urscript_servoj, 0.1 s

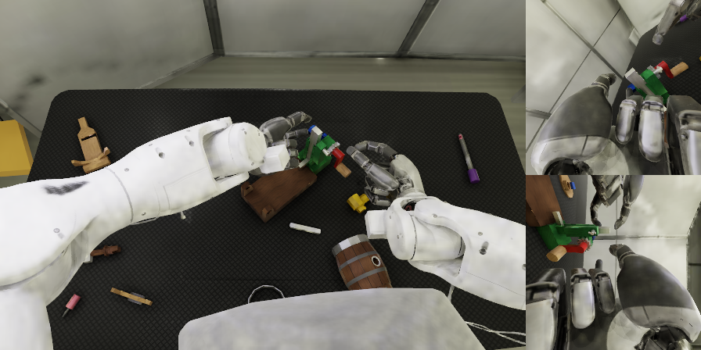R joints 80 -54 -17 105 7 -50 7, 530 -128 153, 61 77 -19, -51 56 65, 30, tips -41 -78 199, -37 -112 198, -18 -77 99, 1 -78 93, 19 -85 82. L joints 89 -24 -19 72 50 -21 -16, 584 -32 151, 42 -90 -5, -3 4 -100, 35, tips -49 76 197, -47 119 198, -21 74 101, -1 77 95, 18 83 84. Camera 176 52 786, 42 0 -91, 1 -100 0
servoj([1.4031, -0.9491, -0.2890, 1.8387, 0.1253, -0.8739, 0.1240]) # right
rq_move(174) # right
set_thumb([-0.041, -0.078, 0.199]) # right
set_index([-0.037, -0.112, 0.198]) # right
set_middle([-0.018, -0.077, 0.099]) # right
set_ring([0.001, -0.078, 0.093]) # right
set_little([0.019, -0.085, 0.082]) # right
servoj([1.5532, -0.4261, -0.3374, 1.2547, 0.8773, -0.3590, -0.2823]) # left
rq_move(161) # left
set_thumb([-0.049, 0.076, 0.197]) # left
set_index([-0.047, 0.119, 0.198]) # left
set_middle([-0.021, 0.074, 0.101]) # left
set_ring([-0.001, 0.077, 0.095]) # left
set_little([0.018, 0.083, 0.084]) # left

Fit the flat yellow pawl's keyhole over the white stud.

servoj([1.4037, -0.9495, -0.2929, 1.8339, 0.1122, -0.8685, 0.1246]) # right
rq_move(168) # right
servoj([1.5528, -0.4262, -0.3387, 1.2515, 0.8774, -0.3591, -0.2843]) # left
rq_move(152) # left
set_thumb([-0.048, 0.076, 0.197]) # left
